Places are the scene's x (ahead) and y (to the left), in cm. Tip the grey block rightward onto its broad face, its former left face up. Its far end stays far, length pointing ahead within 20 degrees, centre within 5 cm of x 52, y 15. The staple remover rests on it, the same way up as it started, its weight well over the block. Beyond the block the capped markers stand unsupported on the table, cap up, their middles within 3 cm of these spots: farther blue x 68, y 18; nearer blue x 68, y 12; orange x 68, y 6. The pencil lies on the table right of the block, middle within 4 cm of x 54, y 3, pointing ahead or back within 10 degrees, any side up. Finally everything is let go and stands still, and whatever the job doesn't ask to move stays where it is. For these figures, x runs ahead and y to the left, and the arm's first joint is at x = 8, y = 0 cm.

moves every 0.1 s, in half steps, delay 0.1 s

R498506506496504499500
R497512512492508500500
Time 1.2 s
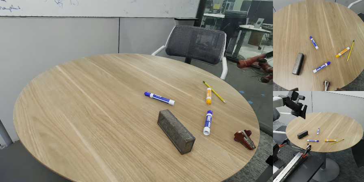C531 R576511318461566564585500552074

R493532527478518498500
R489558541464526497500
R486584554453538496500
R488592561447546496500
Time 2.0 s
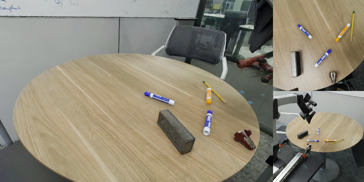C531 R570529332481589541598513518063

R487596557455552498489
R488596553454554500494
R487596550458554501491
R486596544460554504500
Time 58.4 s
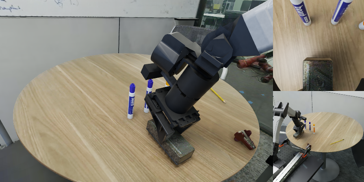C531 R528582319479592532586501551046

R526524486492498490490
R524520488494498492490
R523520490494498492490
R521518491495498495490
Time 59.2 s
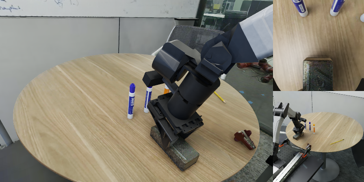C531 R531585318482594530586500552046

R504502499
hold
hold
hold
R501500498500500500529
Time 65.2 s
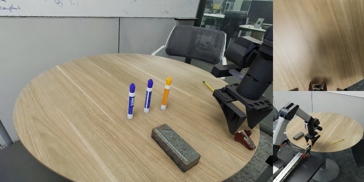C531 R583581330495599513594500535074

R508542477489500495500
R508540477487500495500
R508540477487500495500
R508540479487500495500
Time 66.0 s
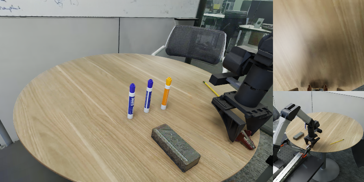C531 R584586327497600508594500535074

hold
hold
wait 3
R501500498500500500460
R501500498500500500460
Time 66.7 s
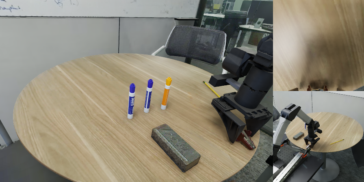C531 R584586327497600508594500535059

R501500498500500500460
R501500498500500500464
R501500498500500500468
R501500498500500500468
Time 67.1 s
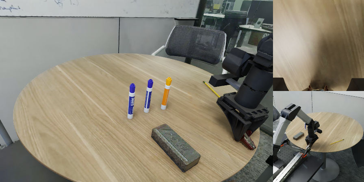C531 R584586327497600508594500535033

R502500499500500500468
R499488504504500501490
R496476509506500502490
R486448521513500505490
R477422533520500509490
R442412532520496509490
R407408531518492509490
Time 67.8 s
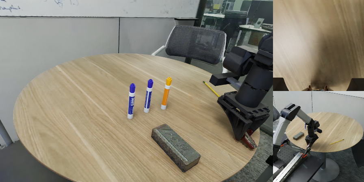C531 R583583327497600509594500535033

R365424526514488508490
R341438522511488507490
R337462513507490506490
R345484499503492505490
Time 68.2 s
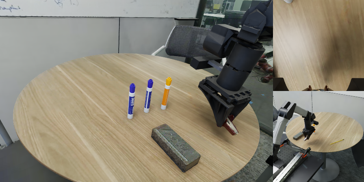C531 R557574327494599510589501546033

R352488490503494505490
R349480491507494506490
R365480494510494509490
R386486493510494509490
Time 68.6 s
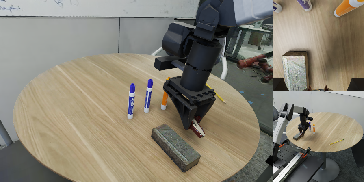C531 R536574323492599509585502552033

R437500494503498503490
R470514496501502498490
R494518500499504496490
R499514504499504496490
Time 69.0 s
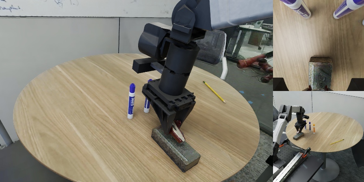C531 R530577319493600507584502554033

R498506506
R496500509504502499490
R496498509
R496498509
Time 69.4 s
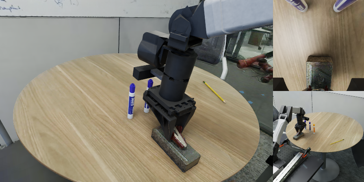C531 R531578319496600505584501554033

R496498509
R496498509
R496498509
R496498509
R496498509
R496498507
R497498505
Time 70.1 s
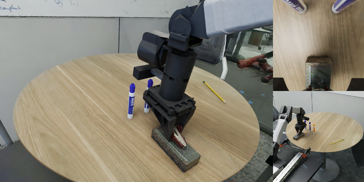C531 R531578319496600507585500553033

R497498505
R497498503
R497498503
R497498503
R497498503
R498498501
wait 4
R498498501498500499536
R498498501498500499536
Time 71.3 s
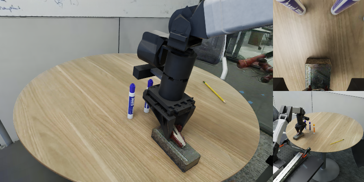C531 R530578320495600508585500553034

R501500498498500499534
R503502495498500499513
R506504493
R506504493
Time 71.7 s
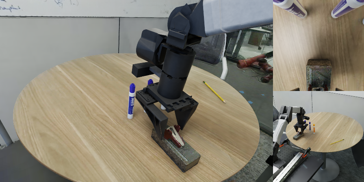C531 R529578321495600508585500553069

R506504493
R503500495
R498484501501500502500
R492468506505500505500
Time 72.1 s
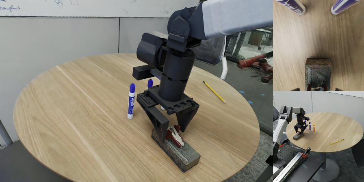C531 R531579320496600507585499553069

R484432514511500513500
R477396523518500519500
R486378536521504522500
R497372549525506523500
R540404577525514517500
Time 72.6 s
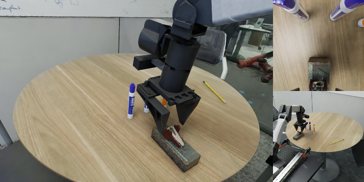C531 R528567324488598515585503552069

R581442600522520510500
R615474613522524504495
R628488612523522500495
R625484607525520500492
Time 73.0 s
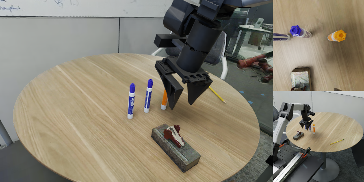C531 R543568339487596524592502540062

R616474603527516501494
R614470602528514503490
R618470601531514502500
R623474597531514502489
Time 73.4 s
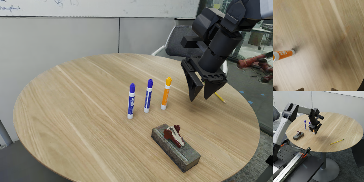C531 R561571356488592537596501529045

R627476591529516501500
R624474586529516501495
R618474585531516502500
R604472577531514502500
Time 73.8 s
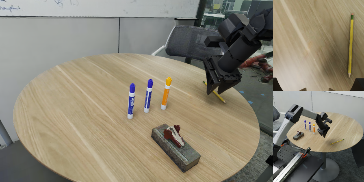C531 R584575373492584553599500515039

R594474568526512503500
R565480550520508501500
R545486541515504500500
R522500526506500500500
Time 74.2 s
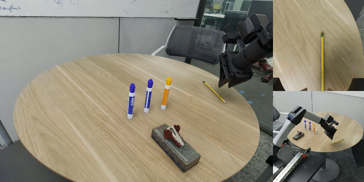C531 R595573382495578562600500508039

R508508523
R500512523
R498510524
R499502520
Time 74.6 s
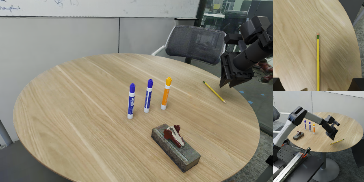C531 R596575383495578562600500508039

R497494518
R497490518
R497492518
R498492516
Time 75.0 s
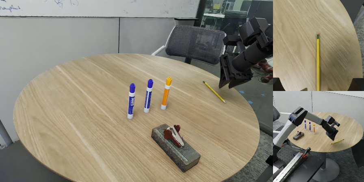C531 R596575384495578562600500508039

R498494514
R499498510
R500498506
hold
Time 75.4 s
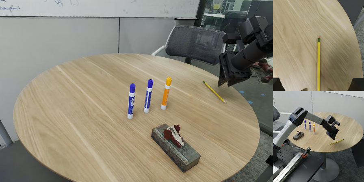C531 R595574386494577563600500509039

hold
hold
hold
R504508507504502499500
R504514516506502500500
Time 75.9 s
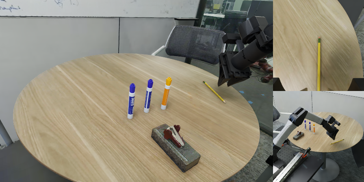C531 R595574386494577564600500510039

R503532534510502501500
R503546544512502501500
R502554546508502500500
R500552539504502499500
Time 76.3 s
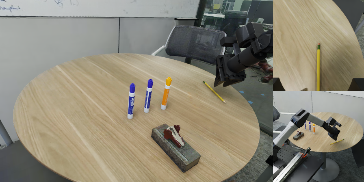C531 R595581393494573568600500509039

R497540534
R496528530
R496514522
R498506516
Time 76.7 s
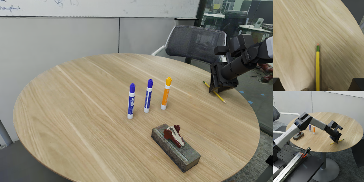C531 R595588397494572569600500509039

R500508506
R499506504
R499506502
R500506500
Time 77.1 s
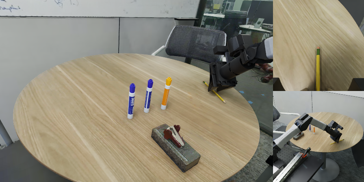C531 R594588398494572569600500509039

R500506500
R500506500
R501506498
R501506498
R499506498
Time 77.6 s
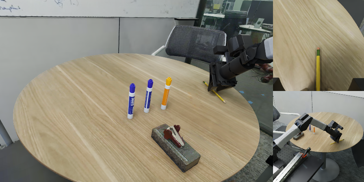C531 R594588399494571570600500509039

R499506496
R499506496
R499506496
R501506496
R501506496
R501506496
R501506496
R503506497
R501506496498500499462
R501506496498500499462
R502506494498500499476
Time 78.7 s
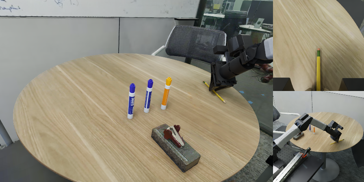C531 R593588399493571570600501510005

R505506495
R507506496
R507506496
R506492500501500498496
R505480503502500499496
R501442511510500501496
R499406520516500502496
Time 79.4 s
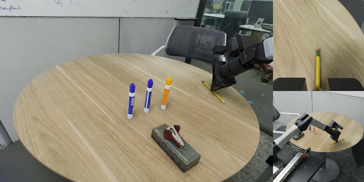C531 R593588399493571570600501510005

R491382512518498501496
R481358508522496502496
R457362476520490503496
R435374450518484503496
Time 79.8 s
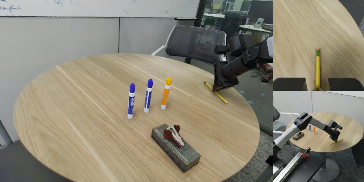C531 R595585395494571570600499510005

R410396418514476504496
R394418402514470504496
R403432390511474505496
R416436387511478505496
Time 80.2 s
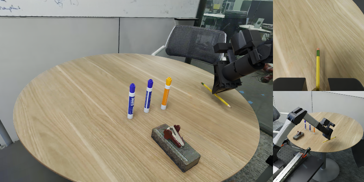C531 R582582376486572568598498522005

R412434396514478508496
R400432408518478509496
R381434417519472513496
R369438422521468516496
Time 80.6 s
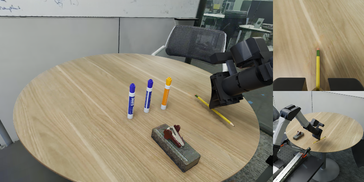C531 R569583355477571566593497535005

R383448432517470515496
R402458439511472513496
R438462461507482512496
R459464481505490512496
